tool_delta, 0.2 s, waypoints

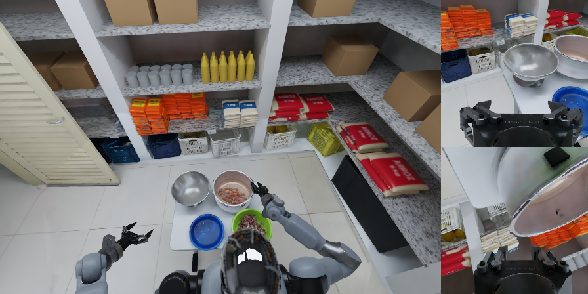R 190 1100 666, -23 48 85, -94 -34 -6, 41. L -415 1017 370, 30 59 75, 93 -2 -36, 102. Camera 1283, -2 75 66, 100 3 0

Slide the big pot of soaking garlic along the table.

R497504511507503480499
